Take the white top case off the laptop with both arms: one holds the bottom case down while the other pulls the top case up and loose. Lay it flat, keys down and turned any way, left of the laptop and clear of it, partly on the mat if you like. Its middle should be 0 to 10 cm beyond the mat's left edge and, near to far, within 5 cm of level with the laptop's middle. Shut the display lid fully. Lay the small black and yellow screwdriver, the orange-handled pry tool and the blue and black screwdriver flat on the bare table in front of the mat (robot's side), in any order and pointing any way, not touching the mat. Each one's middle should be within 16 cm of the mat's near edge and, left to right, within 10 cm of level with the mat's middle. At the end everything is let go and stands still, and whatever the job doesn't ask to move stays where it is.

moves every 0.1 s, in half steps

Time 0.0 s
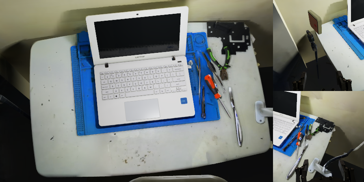C574 R611739310458558570587503550070e597715196 L395739282521557579597500475071e431699163

R488506501500494498500 L518508502498502498500
R478514502499488494500 L534516505497504494500
R451528505497476488488e541468488 L573532511491510485491
R429538507498466482488e557458490 L603546514488514481491
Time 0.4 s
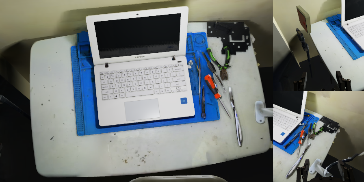C574 R605743312454561565580497560063e602712196 L405744283528559576595492471065e431699164

R415550501496460479483 L625550521486518478486
R415550505496458479489 L628552523486518476490
R413548509496458479485e569470533 L630550523488520477487
R412544511498458480489e576468546 L630552523486520476491
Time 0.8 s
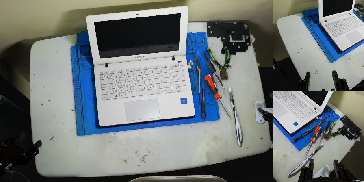C574 R588753314448570549559488580043e613707201 L431756286547560564588473461049e428702168

R411550503496456479484 L626552527484518476488
R413548505496458479489 L624550531484516476491
R415546509498460480485 L608548545475514473490
R416544512498458480490 L596548560463512470494
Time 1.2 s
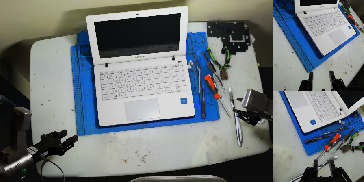C574 R570764315447579531530484594024e624705216 L455767292565560547576449461036e423712181

R416544512498458480485e539494611 L572542580457510471494
R416542514498458478489e524500617 L561536589453508471500
R422542512498460478489 L537522574468506481500
R422538516500462482493 L525510555481504486500
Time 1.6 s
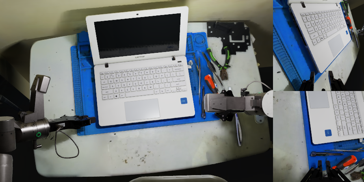C574 R554774316454588514499484599006e627707236 L466775305577558526564427475032e419723207

R442524516501472488491 L511504527491502493500
R459512512501482494500 L505498513e482492516
R481504506500492496500e497498532 L502498504e483490504
R492500503e504492517 L496502502
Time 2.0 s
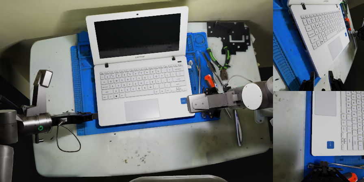C574 R547777317457590509487484598000e624710246 L467775307578557524562425477032e417723212

L498498504
L498498504
L498498504
L500498504
L500498504
L500498504
L500498504
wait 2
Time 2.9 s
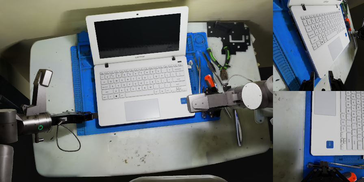C574 R548777318457590509487484598000e624709246 L467775308578557524562425477032e417723212

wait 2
R498512498 L508512499
R498522498 L518524500
R496530496 L522526500
R494532495 L520520500
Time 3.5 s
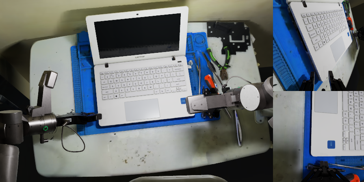C574 R547781318458590510487483598000e623710246 L470779308578557524562425477032e418724213

R492528495e497502506 L514512501
R490524495e499500508 L510506501e489494505
R492512499 L508502503e483492504
R490504499 L504502500
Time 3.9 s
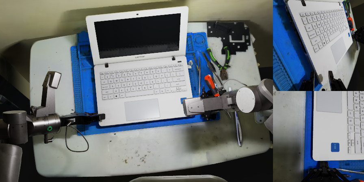C574 R546785317458590509487484598000e623710247 L472780308578557524562425477032e418723213

R488500499 L508500501
R490502497 L510498501
R490500497 L514496501
R490500497 L516494502e490494503
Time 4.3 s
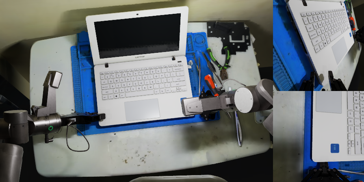C574 R546785317458590510488484598000e622711247 L472781308577559525563426478031e418723213

R490500497 L518490500e485492505
R490502497 L520488498
R490502497 L520484498
R490500495e503496506 L520478500
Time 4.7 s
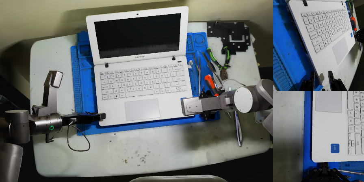C574 R546786318458590510488484598000e622711248 L472781308576560525565427478032e416722214

R490498495e503494506 L520474500501502494500e486490503
R490498495 L520472500501500492500e481488504
R488498495 L520470502501490492500
R488498495 L520470504501476490500
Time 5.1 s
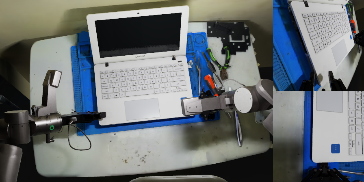C574 R546786317458590510488484598000e623710248 L472779309575560527565427481032e415721213

R490498495 L520470502499460486500
R490498495 L520472500498448484500e587522410
R492498497 L514470499485448454500e573514437
R492498497 L510472497473456427500
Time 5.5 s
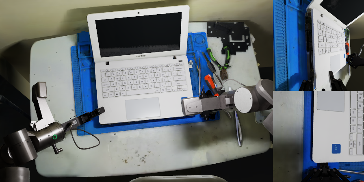C574 R546787318459591510488484598000e623710248 L471774311571549550551415511033e430726199

R488494495 L508486497483476452500
R486494495 L513498491494494483500
R486494495 L515496489499502494500
R486494495 L515496491499502494500e494496495
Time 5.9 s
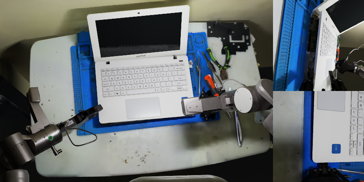C574 R546787318459591510488484598000e623710248 L471773312573542554539410519033e436728199

R486494495 L515496491499502494500
R486494495 L515500489
R486494495 L515500489
R486494495 L515498489
R486494495 L515498489
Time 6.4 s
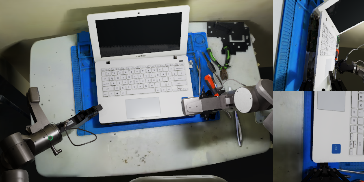C574 R546787318459591510488484598000e623710248 L471773311573542554538410519033e435728199

R486494495 L513506493493506493500
R486494495 L509514495485508492500
R486494495 L504510502491506493500
R486494495 L500506504e451484507
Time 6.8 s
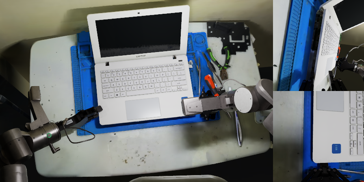C574 R546787318459591510488484598000e623710248 L471776311576543549536410524032e434728202

R486494495 L498510498e438476498
R486494495 L497514490
R486494495 L498510496
R488494495 L500508500e468484501
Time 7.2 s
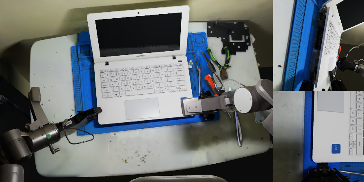C574 R546786317458590510488484598000e623710248 L470778311577542548535409524032e426726203

R492496497 L502502502e460480502
R492498497 L507504495
R492498497 L510500497
R492498497 L512496497e476486500
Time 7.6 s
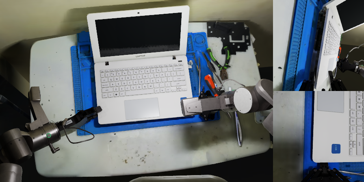C574 R546786317458590510488484598000e623710248 L470778311576543549536410524031e421723203

R492498497 L512490497e468482501
R492498497 L515486495
R492496497 L517484496
R492498497 L512482499
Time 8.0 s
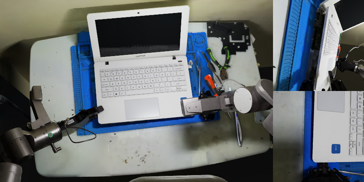C574 R545786317458590510488484598000e623710248 L472776311576543548536410524031e417721203

R492498497 L508486499e482488498
R492498497 L504492496e482488498
R492498497 L503500494
R492498497
